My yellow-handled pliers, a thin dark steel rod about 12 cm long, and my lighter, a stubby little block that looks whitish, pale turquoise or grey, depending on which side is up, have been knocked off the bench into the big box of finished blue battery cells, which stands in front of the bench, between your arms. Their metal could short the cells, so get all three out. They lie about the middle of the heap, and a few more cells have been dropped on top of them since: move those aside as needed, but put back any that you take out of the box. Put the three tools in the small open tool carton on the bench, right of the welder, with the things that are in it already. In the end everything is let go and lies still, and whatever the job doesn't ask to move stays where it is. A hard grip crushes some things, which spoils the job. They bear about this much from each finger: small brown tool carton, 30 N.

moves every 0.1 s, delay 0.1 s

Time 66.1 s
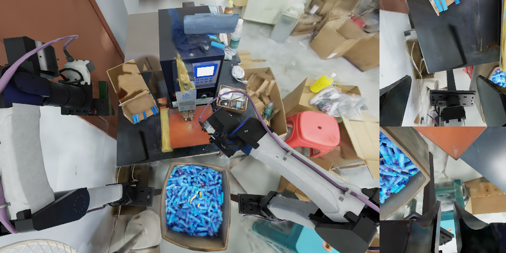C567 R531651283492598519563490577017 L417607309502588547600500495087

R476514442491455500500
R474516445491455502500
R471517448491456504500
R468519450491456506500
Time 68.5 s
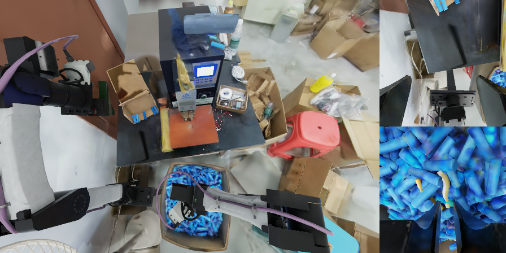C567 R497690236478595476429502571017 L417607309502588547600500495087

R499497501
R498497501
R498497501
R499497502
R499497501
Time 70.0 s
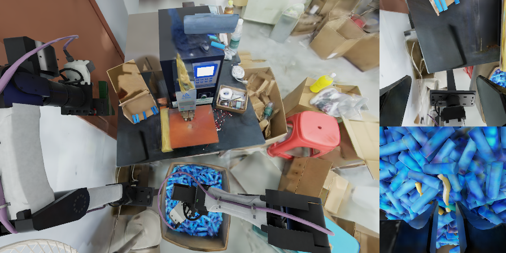C567 R497692235475594475429500570023 L417607309502588547600500495087

R502520501500503497500
R503519501500503497500
R503519501500503497500
R503519501500503497500
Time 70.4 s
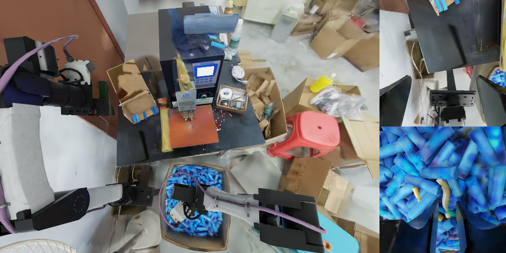C567 R496695235475594476429499571023 L417607309502588547600500495087

R503516501500502497500
R503513501500502497500
R504512501500502497500
R505512500500502496500
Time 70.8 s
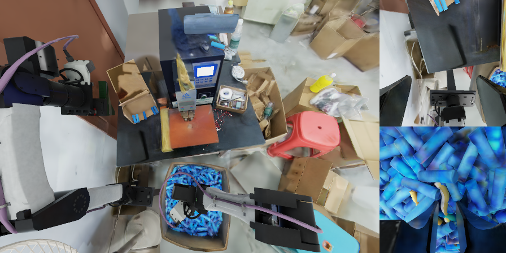C567 R496697235474593476430499571023 L417607309502588547600500495087

R506512500500502496500
R506512500500502496500
R505510501500502496500
R505508501500502496500
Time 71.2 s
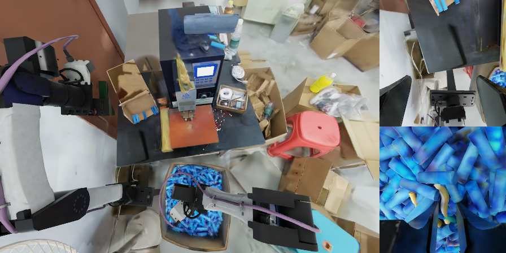C567 R496697236474593476430499571023 L417607309502588547600500495087

R505508500500501497500
R506508500500501496500
R506508500500501496500
R506508500500501496500
R506508500500501496500
R506508500500501496500
R506508500500501496500
R506508500500501496500
R506508500501501496500
R506507500500501496476
R506506501500501496476
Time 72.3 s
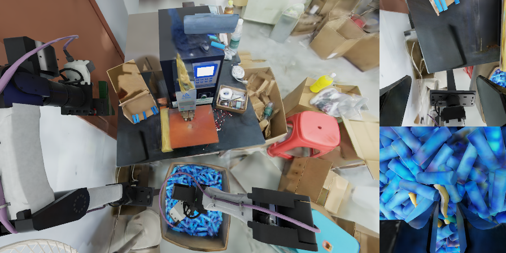C567 R496698236474594476431499572017 L417607309502588547600500495087

R506505501501500497489
R504502500501500498490
R504502500501500498490
R504502501
R504502501
R503502501
R503502501
R503502501
R503502501
R503502501
R503502501
R503501500
R503501500
R503501500
R503501500
R502495500503500501490
R502489500506501504490
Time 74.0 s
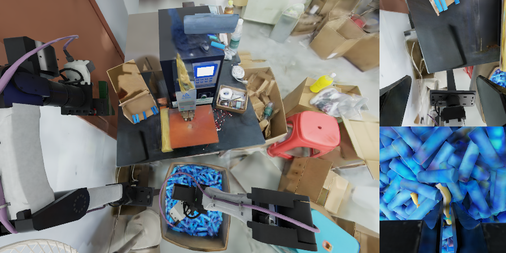C567 R496698236474594476431500573010 L417607309502588547600500495087

R501478501511502509490
R500467502514504514490
R498457504516505517490
R497453506517507519490
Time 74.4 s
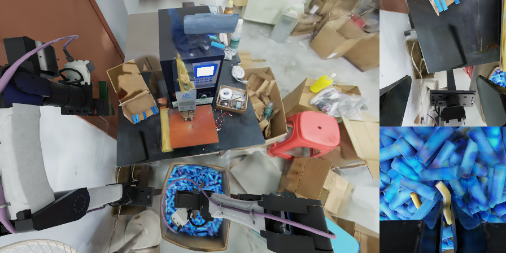C567 R497694235468594487432487572010 L417607309502588547600500495087

R490455507517506520490
R487457508515506520490
R485467508511505516490
R484474507506504513490
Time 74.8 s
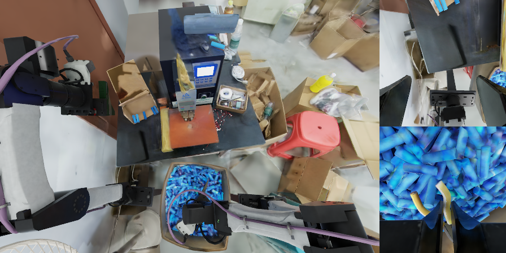C567 R500686235458591502436470570010 L417607309502588547600500495087

R484480505503503511490
R485481503502502511490
R485482502501501510490
R485482501501500510490
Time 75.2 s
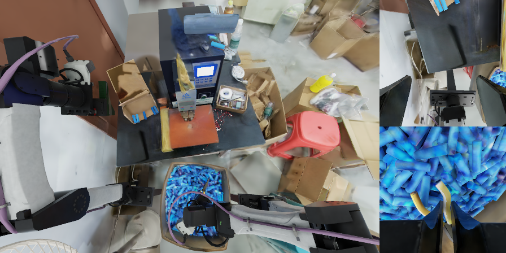C567 R500684236457590506438465571010 L417607309502588547600500495087

R486483500500500509490
R489488500500500507490
R493494500500500504490
R497498500
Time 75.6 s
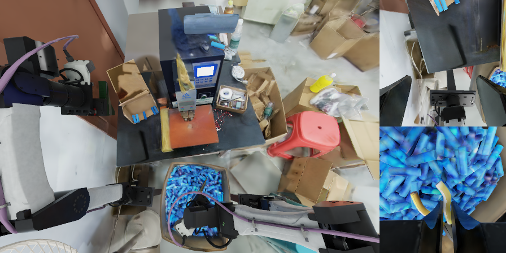C567 R497680236450586507442460571010 L417607309502588547600500495087

hold
hold
hold
R504491504498504499490
R507483508496507498490
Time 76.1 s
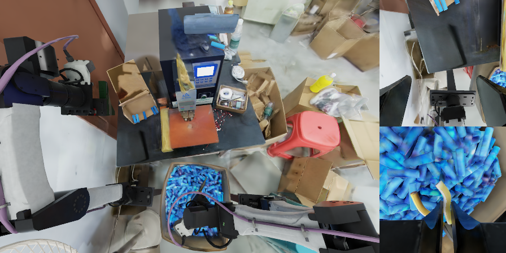C567 R496680236449586507442460571010 L417607309502588547600500495087

R515469516493515497490
R520459522489522495490
R528455529486530493490
R537459531483535491490
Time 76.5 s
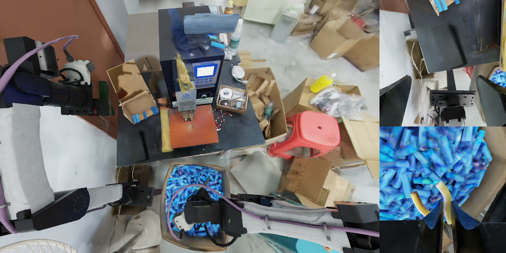C567 R498670242449585511455462581010 L417607309502588547600500495087

R546471530481538489490
R550478527480539488490
R549484525480539489490
R546484524481539491490
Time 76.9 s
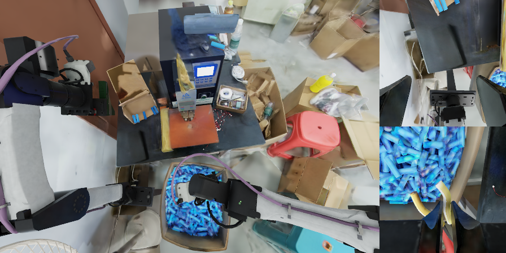C567 R508658256458589519491475596010 L417607309502588547600500495087

R544485524482540494490
R543484523483540495490
R541485523484541496490
R539485523485541497490
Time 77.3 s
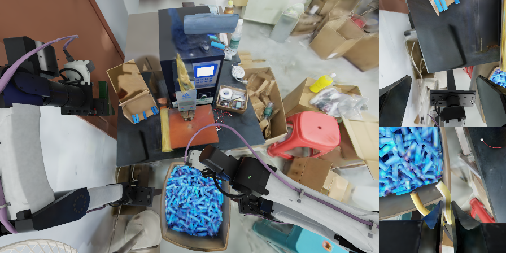C567 R521653268470592524533486593010 L417607309502588547600500495087

R536488524486541498490
R534492525486541498490
R532494526487541499490
R531494528488542499490
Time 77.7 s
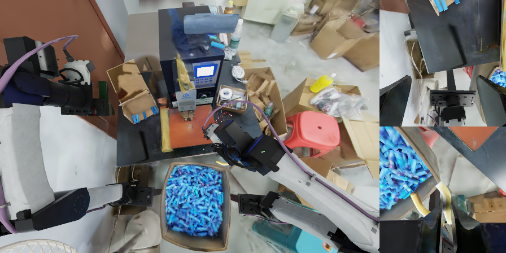C567 R531648280480594528571494571010 L417607309502588547600500495087

R529495530489542501490
R528496532490543501490
R527499533492543502490
R526500534493544502490
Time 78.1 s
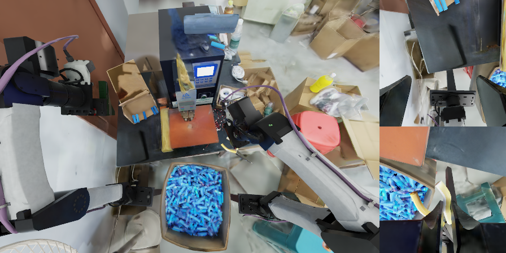C567 R539645293489595531594500534010 L417607309502588547600500495087

R524502536494544503490
R523502539495545503490
R522504540496545504490
R521506541496545504490
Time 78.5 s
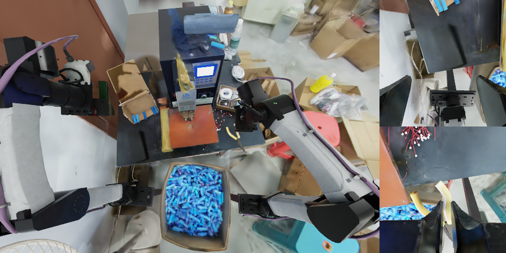C567 R546645307498595533599505491010 L417607309502588547600500495087

R520508541497546505490
R519510543498546506490
R519512543499546506490
R519512544500546506490
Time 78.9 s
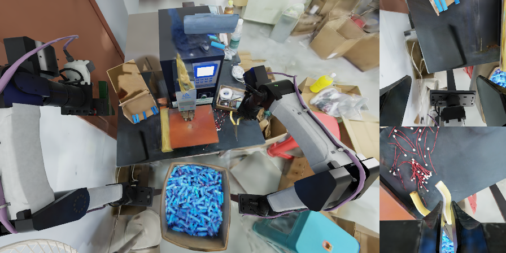C567 R551646323506594534585512449010 L417607309502588547600500495087

R519513545501546506490
R519514545502547507490
R520515545502547507490
R521516545502547507490
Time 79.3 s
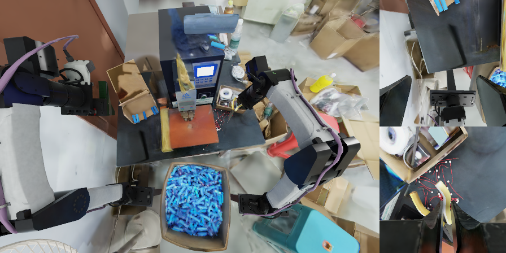C567 R555648340514593535555523419010 L417607309502588547600500495087

R521517544503547507490
R522520543504547507490
R522531535501543506490
R521540530499539505490
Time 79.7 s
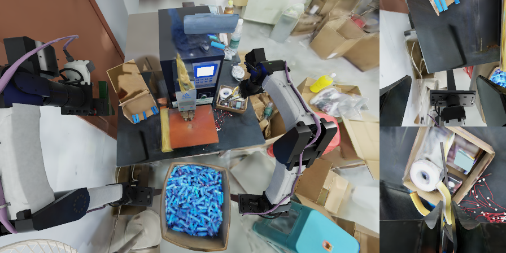C567 R558650357521591536514534407010 L417607309502588547600500495087

R518553516494529502490
R515559505490521501490
R513555497489513499490
R512547496490509499490
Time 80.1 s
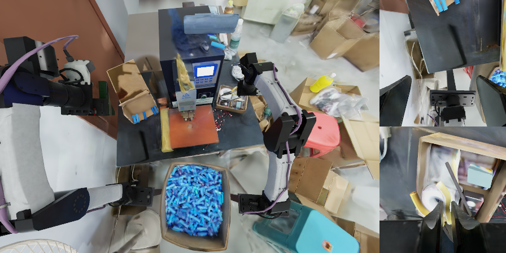C567 R561663364526592529488533406010 L417607309502588547600500495087

R511531496493506499490
R510521496494505499490
R510517495495504498490
R510516495495503498490
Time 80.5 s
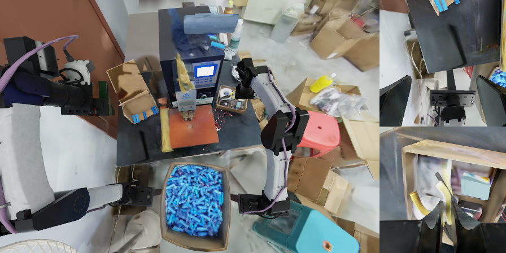C567 R561669364527593525484530406010 L417607309502588547600500495087

R510516495495502498490
R510516494494502499490
R509516495494502499490
R506512496496502499490
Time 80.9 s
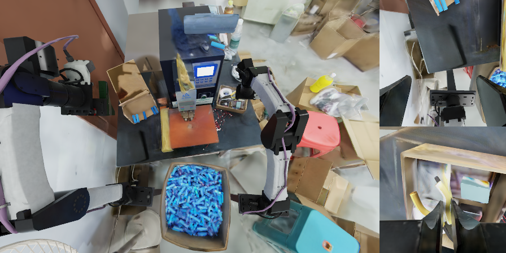C567 R562671364528593523483529406010 L417607309502588547600500495087

R503504496
R500500495
R500500496
R499500496
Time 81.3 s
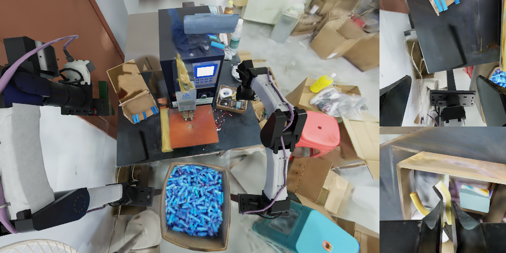C567 R564673364529593521482527406010 L417607309502588547600500495087

R499500498
hold
hold
hold
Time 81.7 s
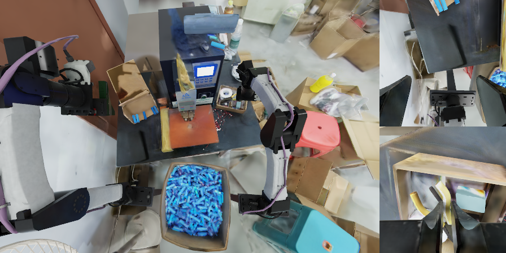C567 R564673363529594520481526405010 L417607309502588547600500495087

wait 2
R499499501500499500514
R499499501500499500509
R499500500500499500507
R499502498
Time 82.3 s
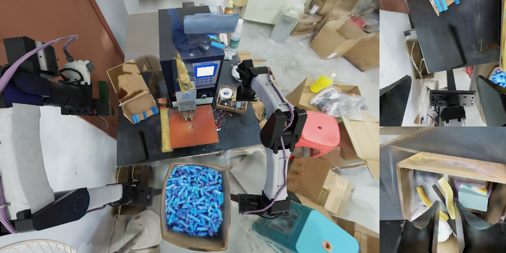C567 R564672363529593521481527405020 L417607309502588547600500495087

R500503498
R500503498
R500503498
R499491498501499500500
R500479498503499500500
R499460498505497501500
R497441498508495502500
R489427497510484504500
